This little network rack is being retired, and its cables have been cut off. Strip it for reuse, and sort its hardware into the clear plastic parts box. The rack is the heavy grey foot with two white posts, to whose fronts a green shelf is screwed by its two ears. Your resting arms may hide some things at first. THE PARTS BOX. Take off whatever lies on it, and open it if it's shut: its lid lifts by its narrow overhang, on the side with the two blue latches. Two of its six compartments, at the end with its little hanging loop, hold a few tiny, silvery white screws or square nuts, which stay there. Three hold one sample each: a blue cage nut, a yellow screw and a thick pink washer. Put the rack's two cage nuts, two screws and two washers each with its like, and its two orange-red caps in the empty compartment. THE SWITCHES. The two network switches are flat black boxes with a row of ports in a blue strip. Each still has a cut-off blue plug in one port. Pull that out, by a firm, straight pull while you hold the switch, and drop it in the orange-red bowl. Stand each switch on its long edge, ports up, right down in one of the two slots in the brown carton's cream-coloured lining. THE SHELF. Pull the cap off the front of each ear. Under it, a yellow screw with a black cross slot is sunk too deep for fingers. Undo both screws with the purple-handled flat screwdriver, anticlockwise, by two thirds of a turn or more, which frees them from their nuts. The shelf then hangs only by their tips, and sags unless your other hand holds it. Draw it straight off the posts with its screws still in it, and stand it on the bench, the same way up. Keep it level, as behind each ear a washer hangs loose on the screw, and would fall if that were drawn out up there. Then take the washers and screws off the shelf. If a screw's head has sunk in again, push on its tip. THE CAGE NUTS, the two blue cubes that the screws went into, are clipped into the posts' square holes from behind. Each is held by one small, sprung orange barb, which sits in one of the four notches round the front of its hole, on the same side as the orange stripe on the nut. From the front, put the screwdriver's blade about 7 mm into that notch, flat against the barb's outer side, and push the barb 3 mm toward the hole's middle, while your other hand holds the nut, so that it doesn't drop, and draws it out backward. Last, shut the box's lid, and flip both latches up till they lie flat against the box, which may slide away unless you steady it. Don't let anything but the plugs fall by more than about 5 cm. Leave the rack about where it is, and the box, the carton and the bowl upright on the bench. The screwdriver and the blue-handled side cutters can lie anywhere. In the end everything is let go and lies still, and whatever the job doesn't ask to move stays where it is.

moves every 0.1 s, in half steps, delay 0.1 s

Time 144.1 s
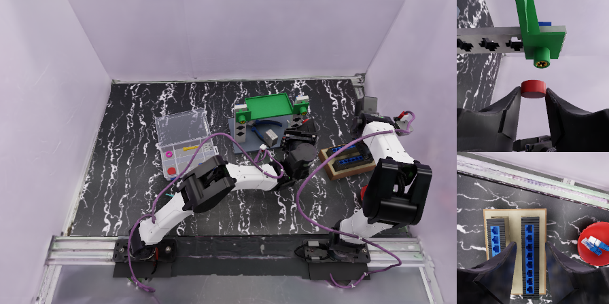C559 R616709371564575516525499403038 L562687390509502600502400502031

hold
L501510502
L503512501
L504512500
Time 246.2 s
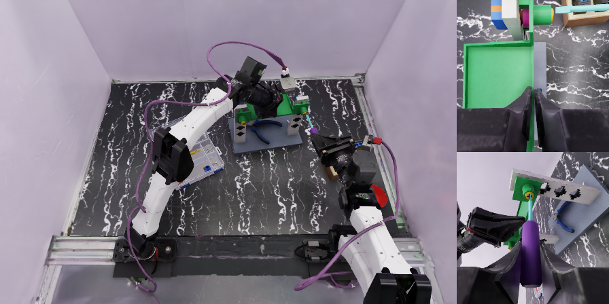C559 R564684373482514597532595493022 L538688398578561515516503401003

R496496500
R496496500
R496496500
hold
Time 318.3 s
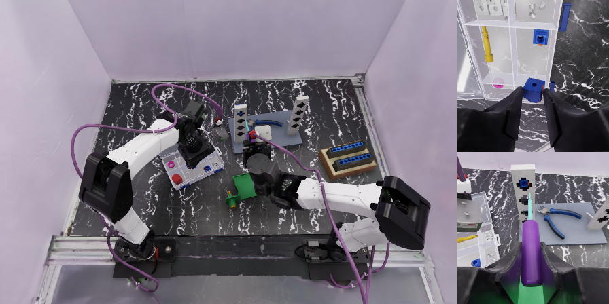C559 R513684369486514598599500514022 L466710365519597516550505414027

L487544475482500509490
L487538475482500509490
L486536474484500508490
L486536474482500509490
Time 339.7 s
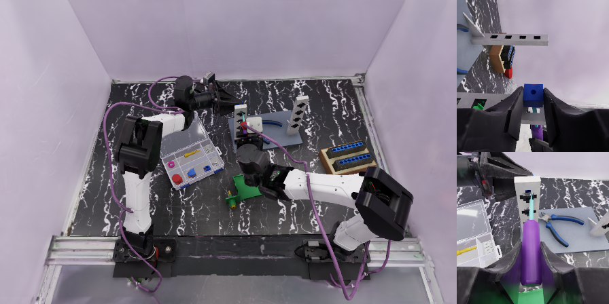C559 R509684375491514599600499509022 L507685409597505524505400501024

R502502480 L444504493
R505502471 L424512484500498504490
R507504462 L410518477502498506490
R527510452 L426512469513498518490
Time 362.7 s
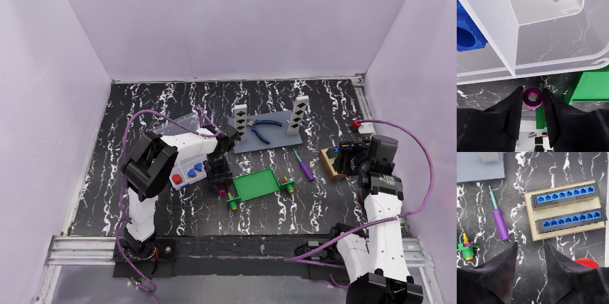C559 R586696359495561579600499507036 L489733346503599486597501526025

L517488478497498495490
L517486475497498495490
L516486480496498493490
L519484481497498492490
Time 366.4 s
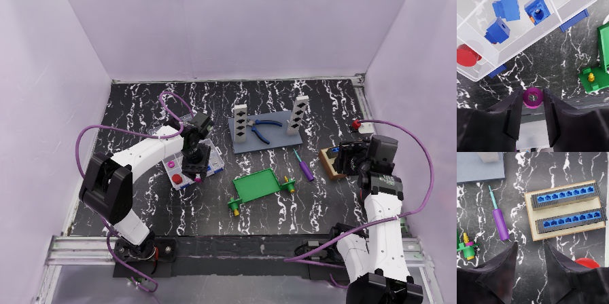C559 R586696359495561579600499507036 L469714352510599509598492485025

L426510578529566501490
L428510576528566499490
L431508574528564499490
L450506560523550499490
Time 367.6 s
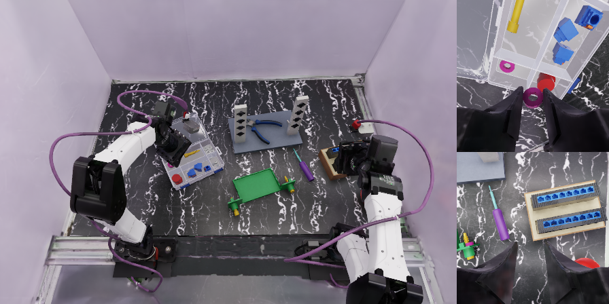C559 R586696359495561579600499507036 L449715368523595520574496433025

L478506533510516501490
L478506533512514500490
L479508534510514501490
L483508532510512501490
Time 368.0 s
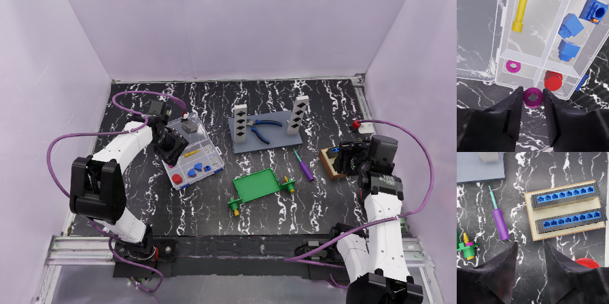C559 R586696359495561579600499507036 L446715369525595520570497428025

L486508530510508501490
L489508528508506502490
L489508528508504502490
L488508526507502503490
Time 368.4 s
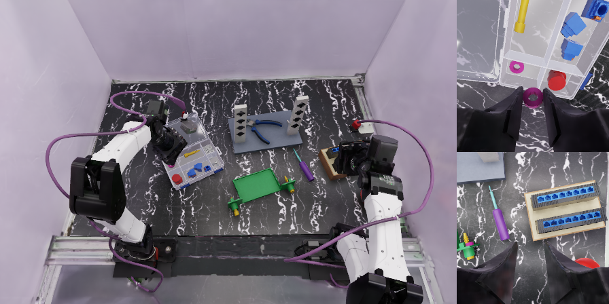C559 R586696359495561579600499507036 L446715370526594521567498426025

L490508525506502501490
L491508523
L494508516
L498506511
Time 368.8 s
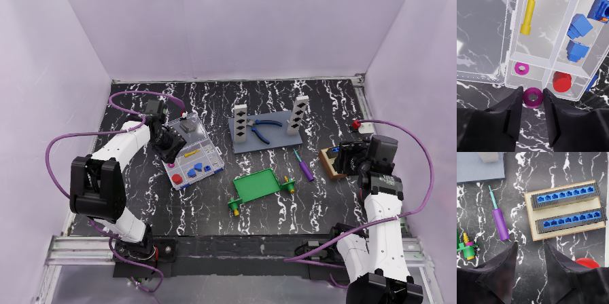C559 R586696359495561579600499507036 L445716372526594522567499426025

L500500507
L500496504
L499496503
L499496503
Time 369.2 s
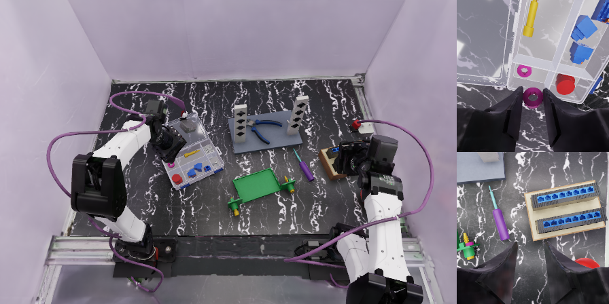C559 R586696359495561579600499507036 L444717373526594522566500425025

hold
hold
hold
hold
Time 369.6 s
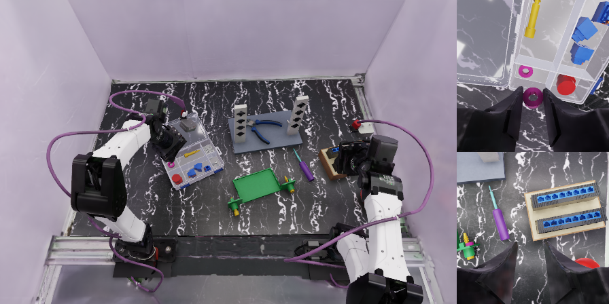C559 R586696359495561579600499507036 L444716374526594523566500425025

hold
L501516497
L501528497
L502536499
L501534497
L499536491
L499534491
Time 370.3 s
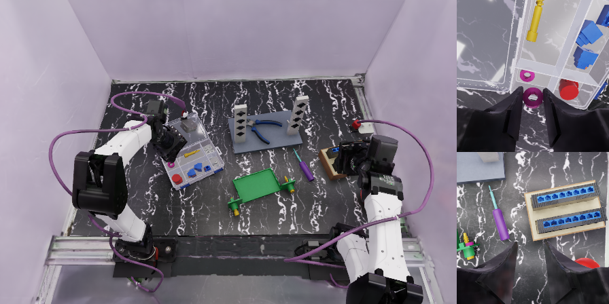C559 R586696359495561579600499507036 L445719375526594523566500425025

L501534490
L500536488
L499530491
L500530488
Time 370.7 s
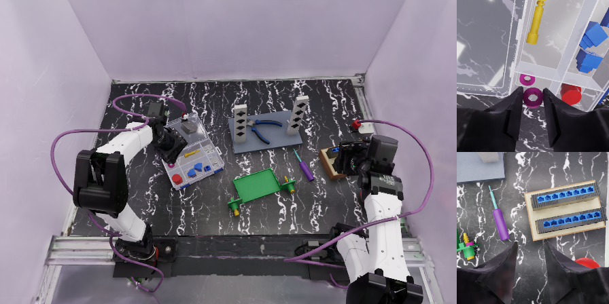C559 R586696359495561579600499507036 L445722375526594524566500425025

L499530491
L500528488498500501514
L499524487498500501507
L499518487498500501505
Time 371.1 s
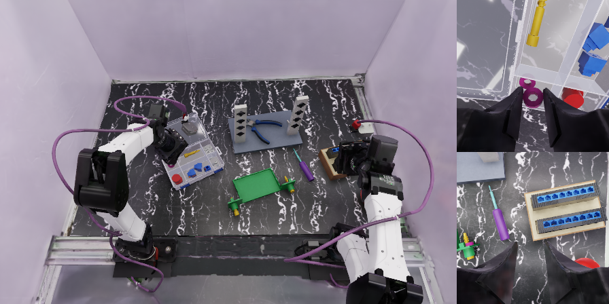C559 R586696359495561579600499507036 L445724375526594524567501425030

L499516487
L499514487
L499514487
L499512487
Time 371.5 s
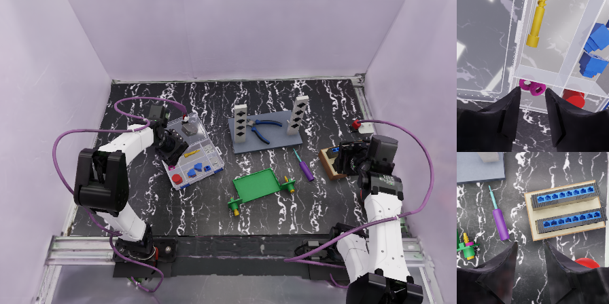C559 R586696359495561579600499507036 L445725375526594524567501425032

L500506493
hold
hold
hold
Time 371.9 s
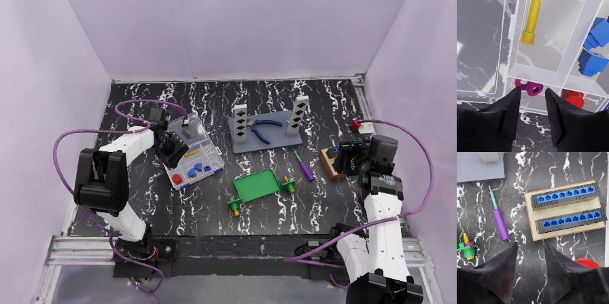C559 R586696359495561579600499507036 L444726373526594523567500425032

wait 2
L500468500
L501438497
L499434498
L522426486504488500500
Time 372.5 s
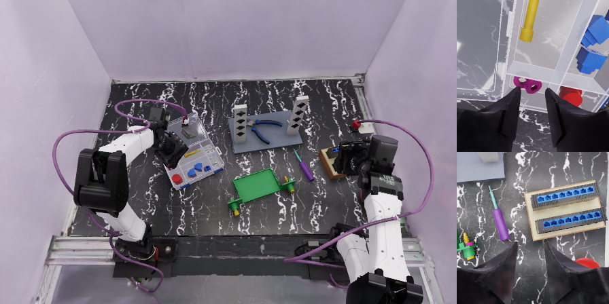C559 R586696359495561579600499507036 L444724373526594522566499425032

L540436465504476500500
L542456457500476500500
L550474447499468498500
L549494438494458499500
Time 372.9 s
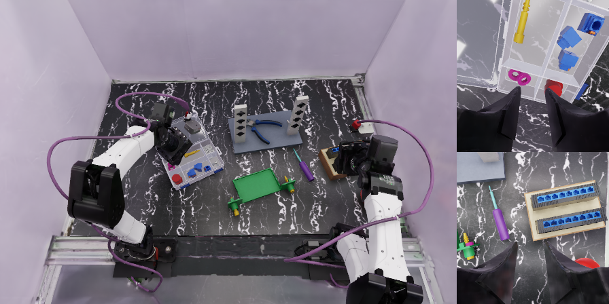C559 R586696359495561579600499507036 L450715370525593528570502429032

L543504440493458500500
L554498442499454498500
L553492450503448498500
L548494456505452497500
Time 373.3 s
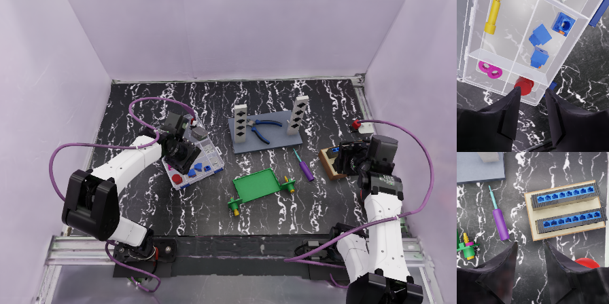C559 R586696359495561579600499507036 L458715360520594528580501440032

L554494454505450497500
L552496455505446497500
L548496460506448498500
R471508499494492499500 L550496456505448497500
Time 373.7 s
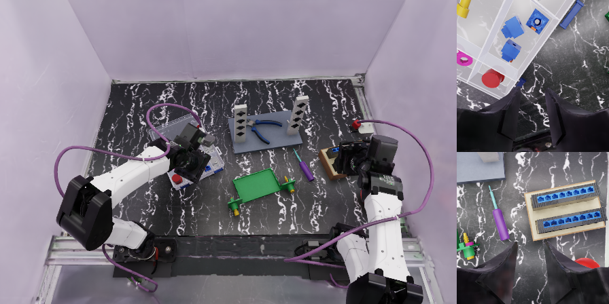C559 R586696359495561579600499507036 L467715352516593532589501454032

R442516499488484496500 L545496455504446500500
R427520497484480494500 L540496455504448500500
R423524494479484492500 L541496453503448501500
R429524493477488491500 L542496457504446502500
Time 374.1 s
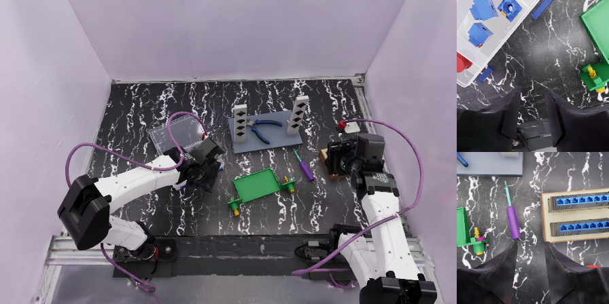C559 R577698359487564576598498519036 L476715343512593536596499470032

R427518494477490491500 L544494461504446502500
R427512497480490491500 L549492462506448501500
R428512498482490490500 L548490463507448500500
R425514498482490490500 L548490463508448502500
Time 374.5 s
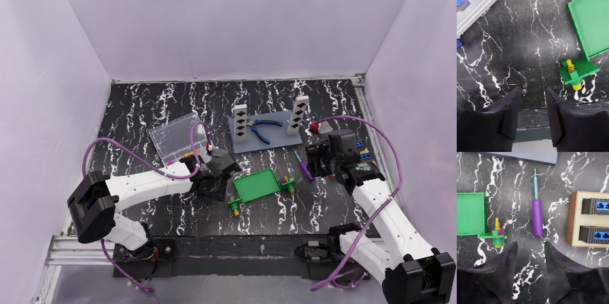C559 R563703358480574564595497532036 L484716335505593537599499489032

R450506499487496491500 L531492478507458503500
R449510502487494491506 L528492477508458505500
R446514501486492492506 L529492475508456505500
R429522500482486490500 L540490465508454505500
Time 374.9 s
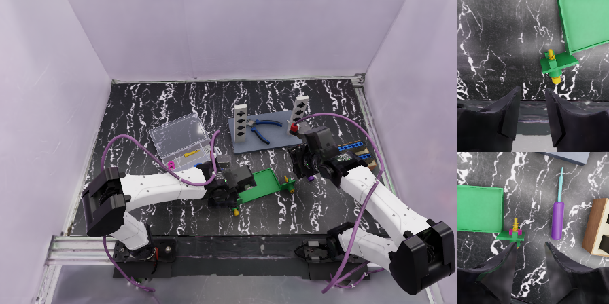C559 R553707357479580556591496541039 L491715329500593538600498506032

R444516498486490492500 L532494472508466505500
R448520500487490491500 L524498478508466505500
R446524501487490491500 L520500480509466506500
R430532502485484491500 L531500474509466506500
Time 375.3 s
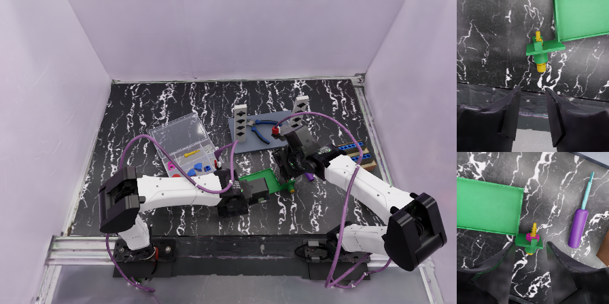C559 R543712357477586546587496550041 L498715323495593537598497520032

R444524502489488493500 L525500480509474506500
R450520503491490496500 L509508492507480507500
R451512505492490498500 L496510505507486507500
R447512505492490498500 L496512509507490507500
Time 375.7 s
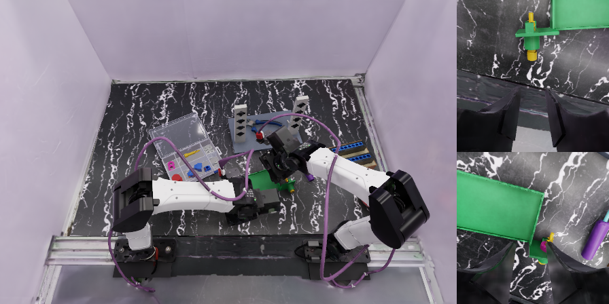C559 R535718356479590537582496557041 L503717319491593537595497530032

R450516503492490498500 L498514508507494507500
R464510499494492499500 L498512508507496507500
R469504500496494500500 L499512510507498507500
R471500502497494502500 L499512510507498507500
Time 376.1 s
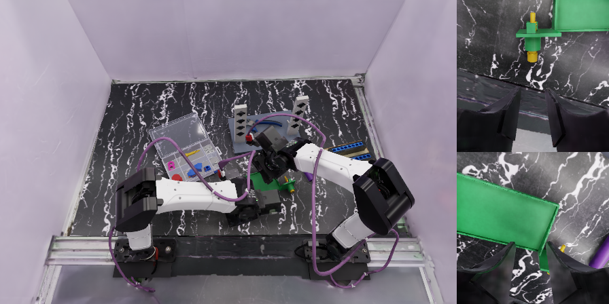C559 R530721356479593532579497561041 L503718319490593536595497533032

R471500502496494500500 L499512510507498507500
R472504501496494500500 L496512509507498507500
R477502501 L496510509507498507500
R478502499497494499500 L495508510507498507500
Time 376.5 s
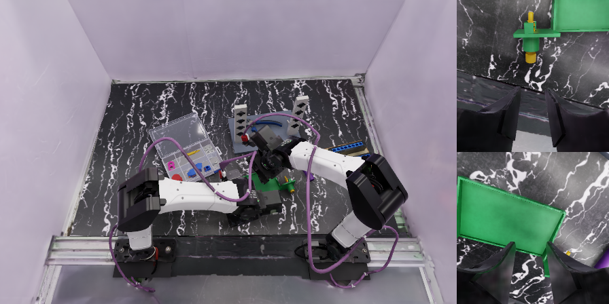C559 R527723357478593529578498563041 L504719319490593536594497533032

R478502499497494499500 L494508509507498507500
R478498499 L494506509507498507500
R483498499 L492506510507498507500
R487494499 L491506508507498507500
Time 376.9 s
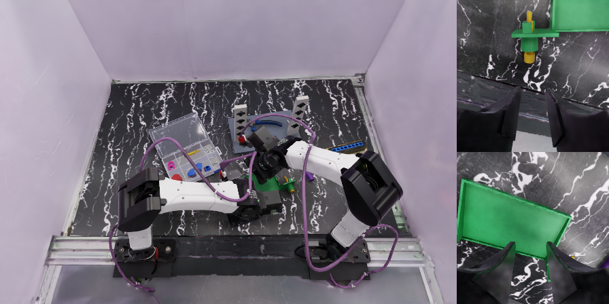C559 R525724356478594528577499564041 L504720319490593537594497533032

R488494500 L493506507507498507500
R489492502 L493502504506500506500
R489494502 L494498502
R493494500 L496496500
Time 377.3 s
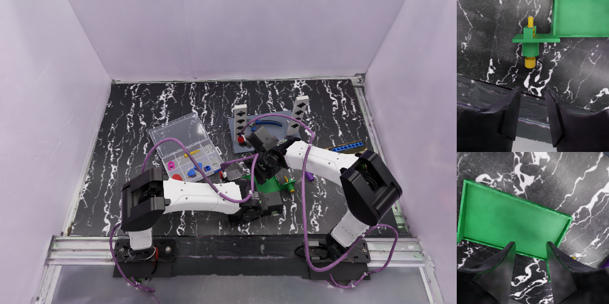C559 R524724357478594528576499565041 L504721320487591539594499534032

R498498497 L497496499
R501500494 L500496500
R504502495 L502496499
R504502495 L502496499
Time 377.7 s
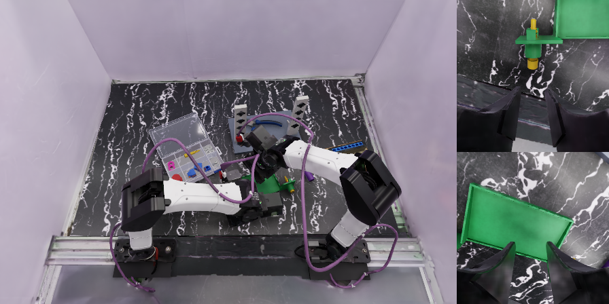C559 R523723357477593528576499565041 L503721320486591540594500533032

R503502498 L504496500
L504496500
L504496500
L503496498
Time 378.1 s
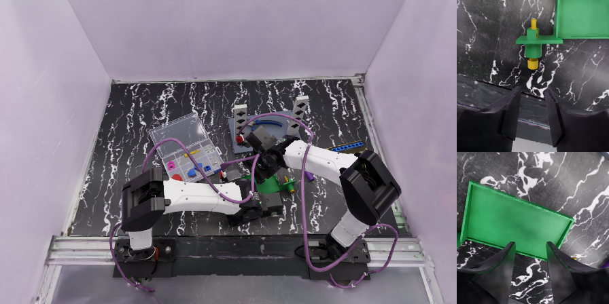C559 R523723356478594527576499565041 L503721320486591540594500533032

L502498499
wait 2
R500512500 L498506508504500502500
R501528502 L496512519509500504500
R501540502 L494518520509500504500
R502552499500498500500 L494526520508500502500
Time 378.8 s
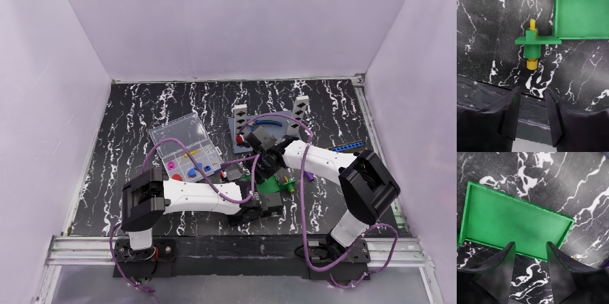C559 R523724357478594527576499565041 L503720321486590541594499533032

R503554498 L494538520507500503500
R501548502 L488548519
R499534503 L489544516
R499524506 L488542515
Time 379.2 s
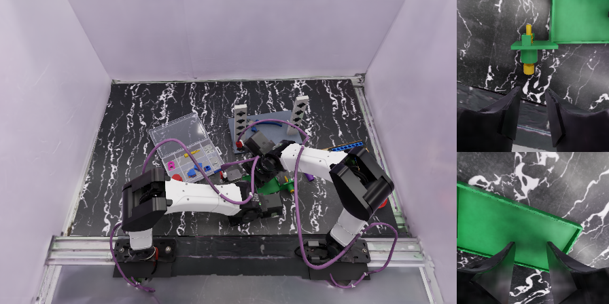C559 R524731356479594525576499565041 L504723322487589543594497533032

R500518504 L489538516
R501522502 L487540517
R503524501 L485540517502500506500
R504524500 L485540517500502507495
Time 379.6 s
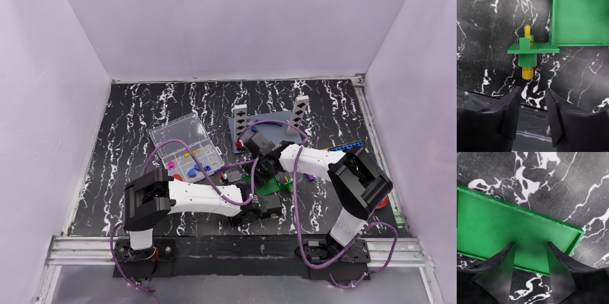C559 R523732356478594526576499565041 L504725322488589544594497533032

R504524500 L485540517500502507495
R504524500 L485534514
R504524500 L484530512
R504524500 L485524510
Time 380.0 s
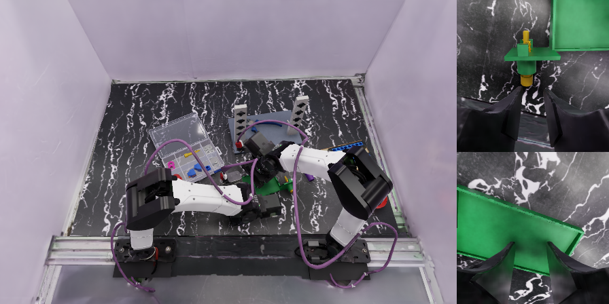C559 R523732356478594526576499565041 L504728323488589544594497533027

R504524500 L485522510
R504524500 L482522509
R504524500 L482522509502500506500
R504524500 L484520508
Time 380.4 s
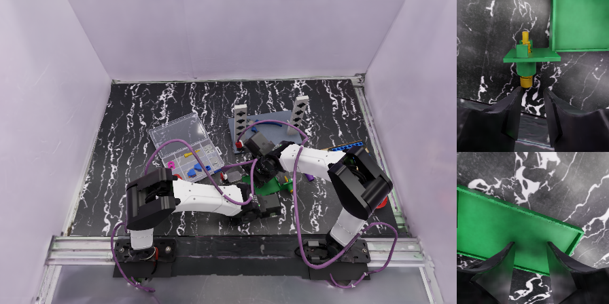C559 R523732356478594526576499565041 L504729324487589544595497532027

R504524500 L492512505
R504524500 L500504504
R504524500
R504524500
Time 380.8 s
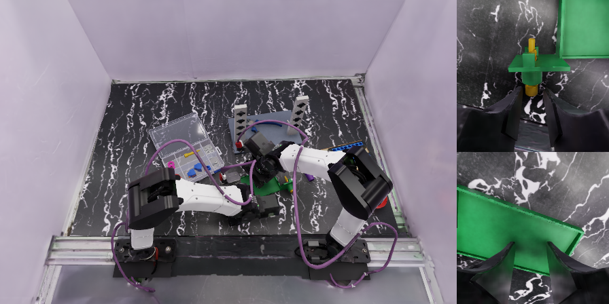C559 R523732356478594526576499565041 L502731325486589544595499532027

R504524500
R504524500
R504524500
R504524500 L496498500498500501495
R504524500 L494498502498500501495
R504524500 L493498500498500501495
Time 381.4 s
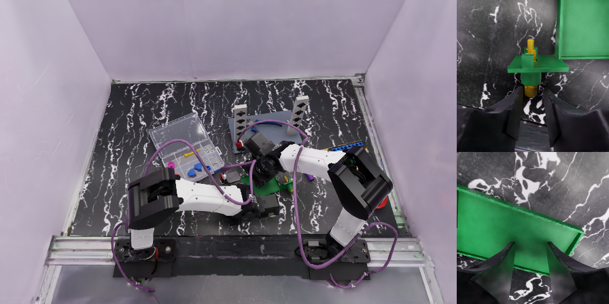C559 R523732356478594526576499565041 L502731325486588544595499532025

R504524500 L494498499500500500495
R504524500 L495498496499500498495
R504524500 L498498497499500498495
R504524500 L501496497499500498495
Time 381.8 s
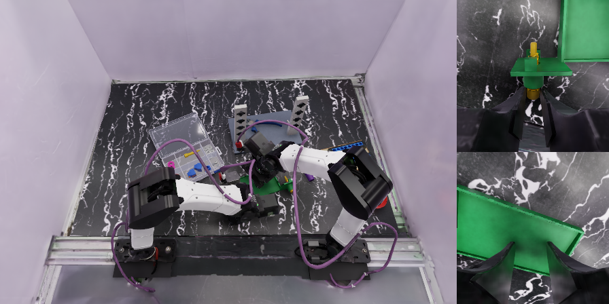C559 R523732356478594526576499565041 L501732325485588544595500533018

R504524500 L503494498499500498495
R504524500 L501494497499500498495
R504524500 L501494497499500498495
R504524500 L501494497499500498495
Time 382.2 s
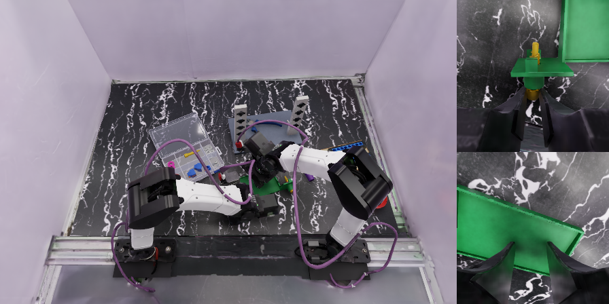C559 R523732356478594526576499565041 L501732325485588544595500533016

R504524500 L501494497499500498508
R503524501 L501494497
R504524500 L501494497
R504524500 L502494499
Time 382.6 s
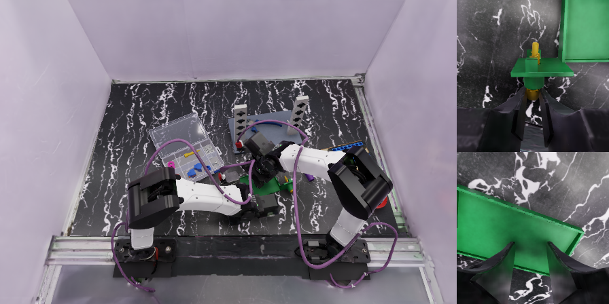C559 R523732356478594526576499565041 L501732325485588544595500533016

R504524500 L501494497
R504524500 L502496499
R504524500 L502496499
R504524500
R504524500
R504524500
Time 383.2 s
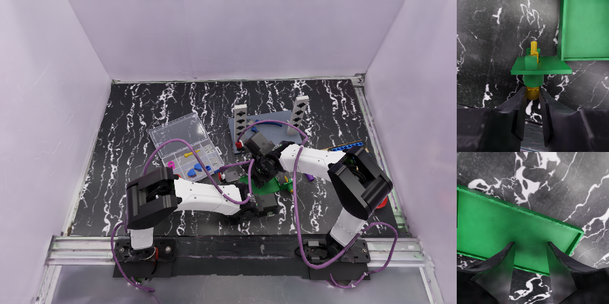C559 R523732356478594526576499565041 L501731325486589544595499533016

R504524500
R504524500
R504524500
R504524500 L501498497494500499500
R504524500 L501496494486500497500
R504524500 L502494492480500494500
R504524500 L504494491476500492500
R504524500 L505494485479502492500
R504524500 L507494481481502493500
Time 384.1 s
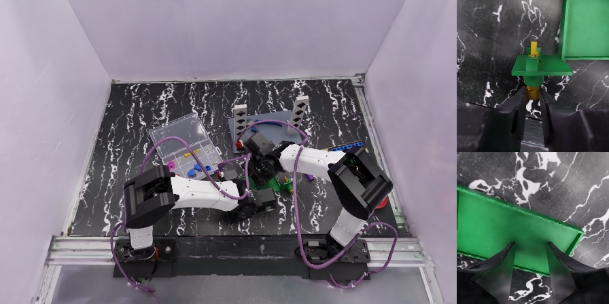C559 R523732356478594526576500565041 L501730325488592537594499534016

R504524500 L508496476486504497500
R506524498 L509498473491502496500
R504524500 L511498472494502499500
R504524500 L512498471
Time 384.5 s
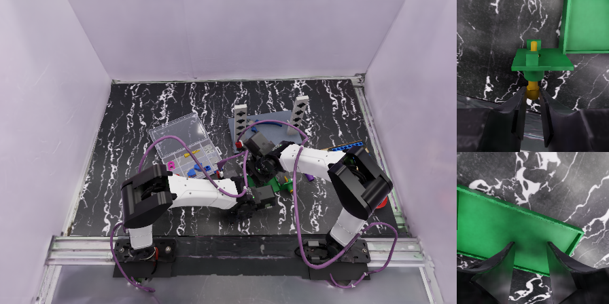C559 R523732356478594526576500565041 L502730323489594532594499533016

R504524500 L514498465
R504524500 L515500464
R504524500 L516500469
R507524500 L517500470
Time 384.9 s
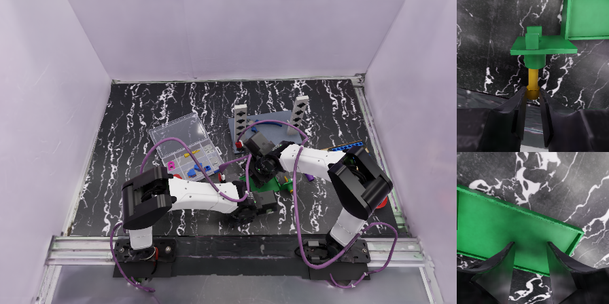C559 R523732356478594526576500565041 L502730319490594532595500531016

R504524500 L518502472498496497500
R504524500 L517504475
R504524500 L517506478
R506524501 L517506478
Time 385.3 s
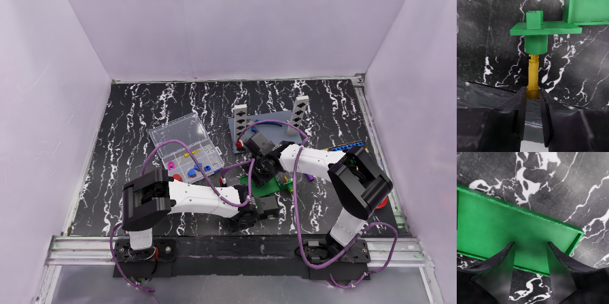C559 R523732356478594526576500565041 L503729316490594531595500531016

R506524498 L519504478
R504524500 L519506478
R504524500 L518506484
R504524500 L514508489
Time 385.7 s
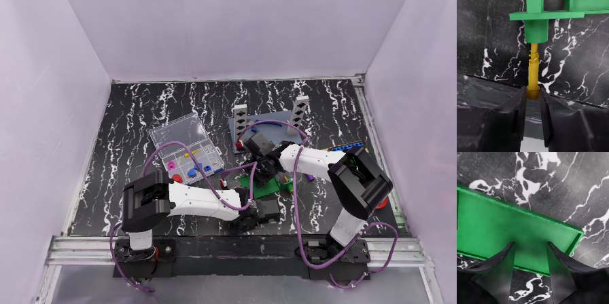C559 R523732356478594526576500565041 L504728313491595531595499531016

R504524500 L512510493
R506524498 L513510494
R506524498 L513510494
R506524498 L513510494
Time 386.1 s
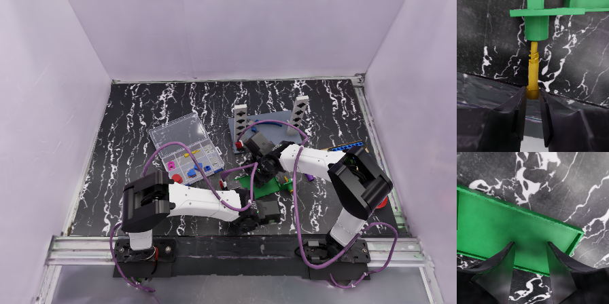C559 R523732356478594526576500565041 L504728313491595531595499531016

R504524500 L510510494
R504524500 L507512496
R504524500 L505508497
R504524500 L504502500
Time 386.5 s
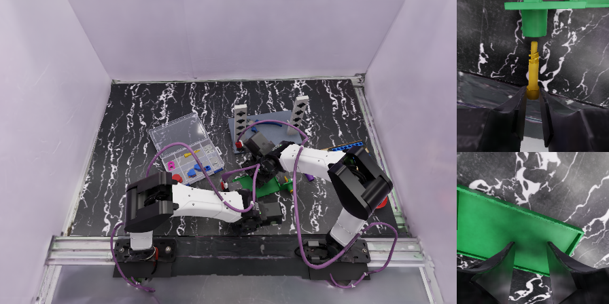C559 R523732356478594526576500565041 L505729312490595530595500532016

R504524500 L506500501
R506524501 L506498501
R506524501
R504524500
R504524500
R504524500
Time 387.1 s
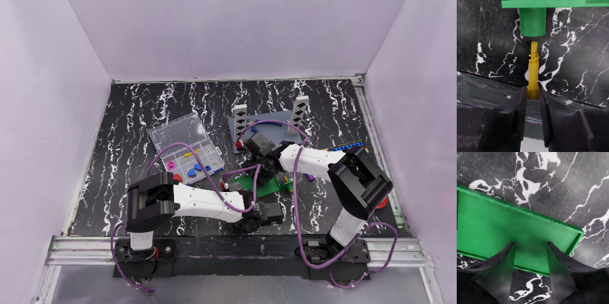C559 R523732356478594526576500565041 L506730312490595530594499533016

R507524500
R504524500
R506500498498502497500 L492468495500492500490
R506476498495504496500 L486436490500486500490
R513454499491508494500 L471414502498486501490
